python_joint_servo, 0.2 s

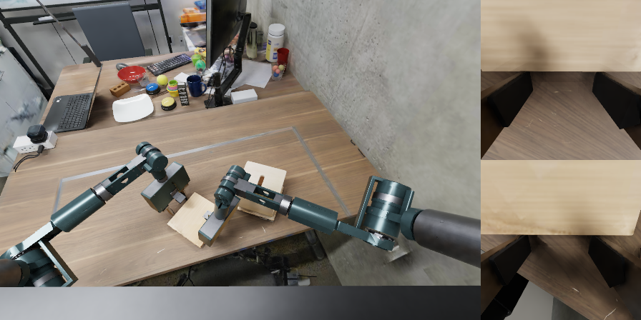R joints -51 105 21 -57 30 78 7, 399 75 21, 9 13 -99, 84 -54 0, 68. L joints -109 -83 135 -86 -27 93 78, 491 225 26, -9 -13 -99, -84 54 1, 67. Torso joints 280. Base. Camera 106 -1 791, 61 0 -79, 0 -100 0
right.servo_j([-0.891, 1.831, 0.368, -1.003, 0.520, 1.356, 0.126])
right.gripper.move(0.068)
left.servo_j([-1.904, -1.452, 2.355, -1.499, -0.477, 1.630, 1.366])
left.gripper.move(0.067)
torso.move(0.280)
base.move(0.000, 0.000, 0.000)

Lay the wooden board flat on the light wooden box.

right.servo_j([-0.880, 1.827, 0.370, -1.034, 0.528, 1.386, 0.137])
right.gripper.move(0.069)
left.servo_j([-1.910, -1.449, 2.353, -1.526, -0.485, 1.659, 1.356])
